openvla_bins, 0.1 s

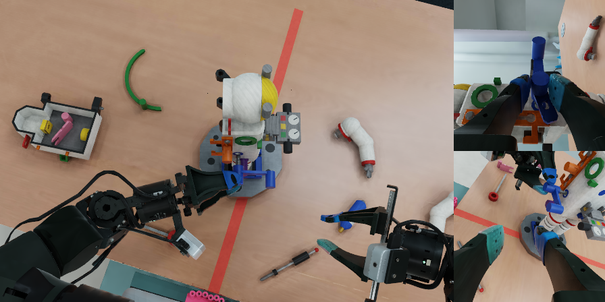R 144 116 709, -90 -19 38, 15 -98 -13, 27. L 11 47 765, 97 -24 7, 1 32 95, 16. Camera 912, 0 -31 -95

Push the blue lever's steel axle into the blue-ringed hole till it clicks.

128 128 128 128 128 128 76 128 127 129 127 127 128 0
